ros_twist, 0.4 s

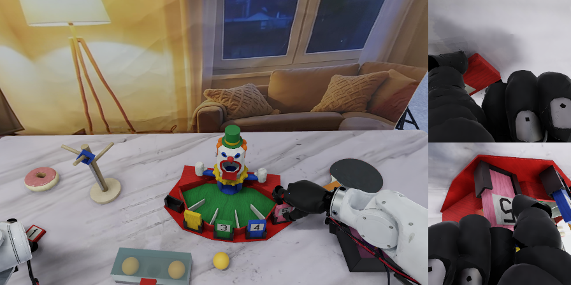R 485 -183 63, -6 46 -89, -98 -19 -3, 23, tips -54 -113 190, -43 -145 199, -50 -116 104, -25 -109 113, -14 -106 107. L 405 504 15, 17 -5 -98, 35 94 1, 40, tips -27 110 212, -12 152 212, -23 116 122, -2 109 119, 11 106 111. Camera 82 -8 695, 72 1 -69, 0 -100 -1

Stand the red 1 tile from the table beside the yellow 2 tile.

right_twist: {linear: {x: -0.001, y: -0.001, z: 0.027}, angular: {x: 0.00, y: 0.00, z: 0.00}}
right_gripper: {position: 0.028}
right_thumb: {thumb_x: 0.000, thumb_y: 0.000, thumb_z: 0.000}
right_index: {index_x: 0.000, index_y: 0.000, index_z: 0.000}
right_middle: {middle_x: 0.000, middle_y: 0.000, middle_z: 0.000}
right_ring: {ring_x: 0.000, ring_y: 0.000, ring_z: 0.000}
right_little: {little_x: 0.000, little_y: 0.000, little_z: 0.000}
left_twist: {linear: {x: 0.003, y: -0.001, z: 0.003}, angular: {x: 0.00, y: -0.01, z: -0.01}}
left_gripper: {position: 0.031}
left_thumb: {thumb_x: 0.000, thumb_y: 0.000, thumb_z: 0.000}
left_index: {index_x: 0.000, index_y: 0.000, index_z: 0.000}
left_middle: {middle_x: 0.000, middle_y: 0.000, middle_z: 0.000}
left_ring: {ring_x: 0.000, ring_y: 0.000, ring_z: 0.000}
left_little: {little_x: 0.000, little_y: 0.000, little_z: 0.000}
